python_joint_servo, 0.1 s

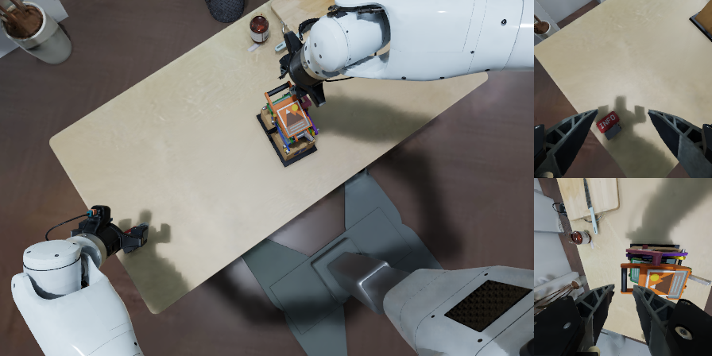R joints 29 -79 -41 -72 -111 -35 -39, 555 4 249, 30 15 -94, -95 6 -29, 26. L joints 9 -24 4 -52 -39 29 -61, 496 483 130, 29 -23 -93, -61 -79 1, 77. Camera 304 207 903, 14 -9 -99, -52 -85 0
right.servo_j([0.505, -1.386, -0.718, -1.263, -1.943, -0.620, -0.680])
right.gripper.move(0.026)
left.servo_j([0.162, -0.427, 0.074, -0.912, -0.681, 0.499, -1.062])
left.gripper.move(0.077)

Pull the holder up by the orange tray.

left.servo_j([0.174, -0.437, 0.068, -0.891, -0.713, 0.655, -1.018])
left.gripper.move(0.079)
